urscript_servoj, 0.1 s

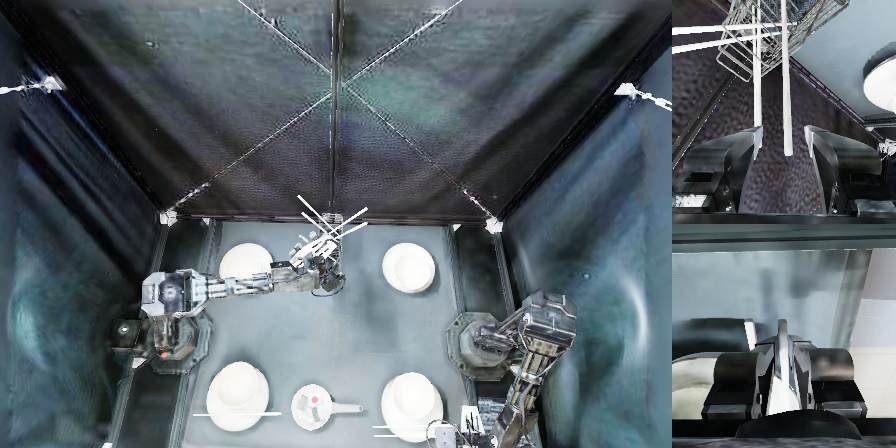R joints 74 -6 45 -18 49 88, -249 -350 46, 0 23 -97, -100 2 0, 6. L joints 13 15 -6 49 83 52, 250 77 230, 74 14 -66, -50 77 -40, 39. Camera -206 5 1248, 45 -1 -89, 2 -100 2
servoj([1.2983, -0.1045, 0.7816, -0.3135, 0.8489, 1.5312]) # right
rq_move(232) # right
servoj([0.2215, 0.2680, -0.1121, 0.8616, 1.4481, 0.9032]) # left
rq_move(94) # left

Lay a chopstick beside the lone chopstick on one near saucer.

servoj([1.2874, -0.1001, 0.7902, -0.3298, 0.8387, 1.5613]) # right
rq_move(255) # right
servoj([0.2428, 0.2754, -0.0949, 0.8640, 1.4160, 0.9015]) # left
rq_move(110) # left
